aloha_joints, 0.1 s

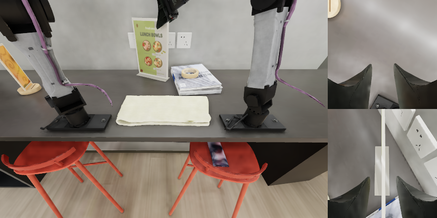R joints 35 108 109 -35 -26 -17, 393 26 280, 38 78 -49, 90 -43 1, 41. L joints 46 63 67 -56 10 13, 197 493 213, 54 30 -79, 49 -87 0, 33. Camera -328 2 343, 77 1 -64, 1 -100 0
[0.808, 1.100, 1.164, -0.985, 0.180, 0.232, 0.38, 0.604, 1.887, 1.909, -0.606, -0.446, -0.291, 0.47]

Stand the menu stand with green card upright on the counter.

[0.808, 1.100, 1.164, -0.985, 0.180, 0.232, 0.38, 0.605, 1.892, 1.912, -0.596, -0.441, -0.271, 0.46]
